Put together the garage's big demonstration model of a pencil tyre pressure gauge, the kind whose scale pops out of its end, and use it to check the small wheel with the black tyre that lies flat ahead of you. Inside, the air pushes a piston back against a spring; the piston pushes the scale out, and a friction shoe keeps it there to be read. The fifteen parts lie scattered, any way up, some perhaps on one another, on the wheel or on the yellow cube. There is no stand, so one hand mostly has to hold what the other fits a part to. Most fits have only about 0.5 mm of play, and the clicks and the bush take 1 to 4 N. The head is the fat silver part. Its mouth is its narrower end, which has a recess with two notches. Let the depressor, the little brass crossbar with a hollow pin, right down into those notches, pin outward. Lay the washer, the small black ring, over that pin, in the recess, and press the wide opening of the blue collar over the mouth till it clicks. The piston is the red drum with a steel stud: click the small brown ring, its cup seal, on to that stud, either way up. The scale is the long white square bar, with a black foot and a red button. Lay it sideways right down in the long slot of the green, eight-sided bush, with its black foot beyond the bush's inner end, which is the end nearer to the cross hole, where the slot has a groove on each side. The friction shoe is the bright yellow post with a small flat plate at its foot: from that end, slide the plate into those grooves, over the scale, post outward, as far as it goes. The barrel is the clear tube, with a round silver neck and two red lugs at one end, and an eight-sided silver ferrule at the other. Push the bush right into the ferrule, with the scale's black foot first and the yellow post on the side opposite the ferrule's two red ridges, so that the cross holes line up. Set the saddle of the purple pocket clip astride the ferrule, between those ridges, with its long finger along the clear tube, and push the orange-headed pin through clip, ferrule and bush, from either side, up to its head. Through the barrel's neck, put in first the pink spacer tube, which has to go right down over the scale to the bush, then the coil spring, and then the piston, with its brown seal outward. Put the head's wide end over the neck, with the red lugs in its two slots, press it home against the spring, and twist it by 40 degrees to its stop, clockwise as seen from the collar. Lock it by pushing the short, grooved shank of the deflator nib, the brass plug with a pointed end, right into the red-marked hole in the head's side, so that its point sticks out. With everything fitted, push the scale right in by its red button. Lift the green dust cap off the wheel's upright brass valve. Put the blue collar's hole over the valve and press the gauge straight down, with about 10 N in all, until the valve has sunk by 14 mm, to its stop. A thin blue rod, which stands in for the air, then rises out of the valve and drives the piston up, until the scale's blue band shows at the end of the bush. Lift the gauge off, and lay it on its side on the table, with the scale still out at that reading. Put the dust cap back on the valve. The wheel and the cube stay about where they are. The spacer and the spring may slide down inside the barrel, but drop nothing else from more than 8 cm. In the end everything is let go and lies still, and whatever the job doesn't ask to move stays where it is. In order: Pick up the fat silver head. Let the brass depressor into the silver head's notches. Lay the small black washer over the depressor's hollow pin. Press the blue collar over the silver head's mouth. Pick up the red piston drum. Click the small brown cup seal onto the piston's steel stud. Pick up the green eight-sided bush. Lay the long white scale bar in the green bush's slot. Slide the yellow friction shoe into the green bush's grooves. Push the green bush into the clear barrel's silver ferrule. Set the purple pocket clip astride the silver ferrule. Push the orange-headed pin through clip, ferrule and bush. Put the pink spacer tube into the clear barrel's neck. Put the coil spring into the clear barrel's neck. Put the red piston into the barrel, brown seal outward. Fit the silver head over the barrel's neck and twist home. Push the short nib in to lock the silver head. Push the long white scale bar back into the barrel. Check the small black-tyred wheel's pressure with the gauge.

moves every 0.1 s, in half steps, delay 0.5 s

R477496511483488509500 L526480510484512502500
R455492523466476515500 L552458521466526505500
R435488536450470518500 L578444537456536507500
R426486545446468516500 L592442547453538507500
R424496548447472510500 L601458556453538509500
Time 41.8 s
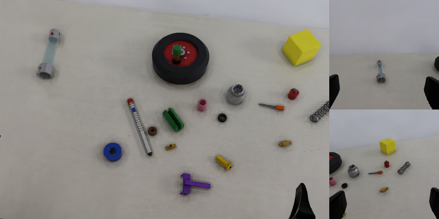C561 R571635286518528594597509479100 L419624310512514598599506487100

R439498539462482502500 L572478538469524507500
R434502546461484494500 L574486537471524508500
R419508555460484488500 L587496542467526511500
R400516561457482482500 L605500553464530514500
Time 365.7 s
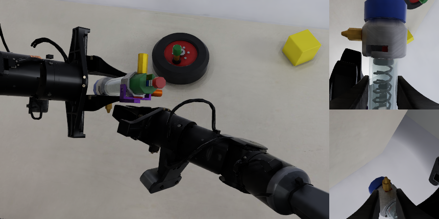C561 R483626319421533551445426461019 L486616325575559529504452587030

L470520531495498509490
L440542561490498518490
L420572577490500528490
L414592576493502533490
L412602562497508537490
L409602554500512540490
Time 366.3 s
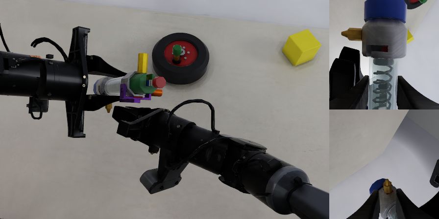C561 R483627319421533551444426461019 L486616326575559529504452588030

L400598545500516542490
L393594540501518544490
R491510507505496491494 L393600528494520543490
R484516513511490482494 L395606518488522542490
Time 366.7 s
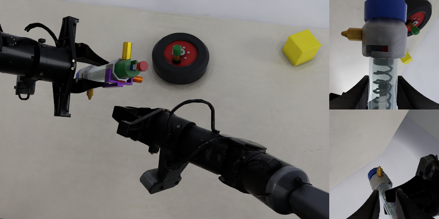C561 R483627319421533551444426461019 L472629340564571528510456589030

R474528526523484464490 L419598502485520533490
R467534537535478452493 L438584489481516523490
R464538546539480450492 L465552485486510512490
R465540548538482454500 L482524485491506507490
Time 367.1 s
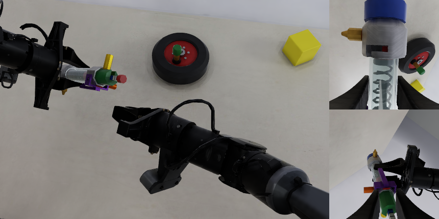C561 R483627319421533551444426461018 L458642349550582526524458588030

R473528538524488470500 L492508487494504503490
R484516527514494484500 L494502487
R492504515507498493500 L494502487
R497496509506500497500 L494504485496504503490
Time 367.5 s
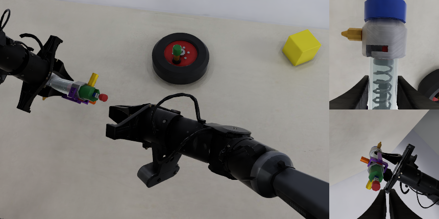C561 R478632323422542547437442448002 L446657351538591516537469587030

R499494508 L494504487
R499494508 L495504491
R499494508 L497502492
R499496506 L499502492
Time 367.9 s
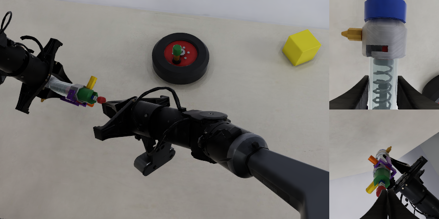C561 R474638328426548546434458438000 L445659351537592515538470587030

R501498504 L499500494
hold
hold
hold
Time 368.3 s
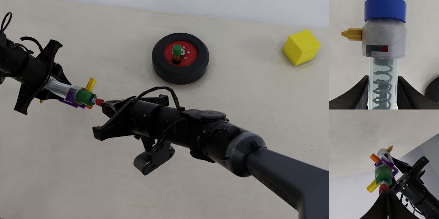C561 R474637328426548547434460437000 L445659350536592514540471587030

hold
hold
hold
hold
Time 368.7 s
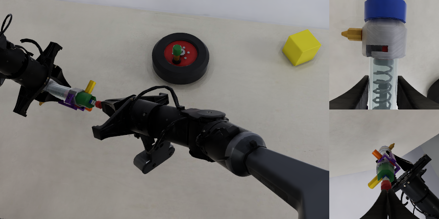C561 R474637328426548547434461436000 L445660349536592513540472587030

R495502505
R491504507502500498500
R489506510
R487508508504500497500
R491506505
R491506505
